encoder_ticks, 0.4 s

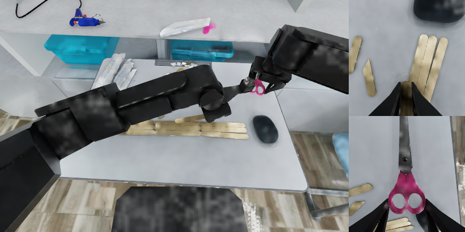R joints -62 41 76 -97 -79 -77 79, 557 -251 65, 0 0 -100, -39 -92 0, 52. L joints 47 -10 -72 97 48 -2 -76, 466 -110 51, 10 -42 -90, -98 -22 -1, 15. Torso joints 160. Base. Camera 217 26 461, 50 0 -86, 0 -100 0
1346,2518,2914,942,1144,1177,2943,52,2578,1934,1234,3154,2590,2025,1184,15,160,0,0,2048

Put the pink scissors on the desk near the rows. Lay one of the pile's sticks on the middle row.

1346,2518,2914,942,1144,1177,2943,11,2583,1935,1189,3152,2593,2036,1227,10,160,0,0,2048
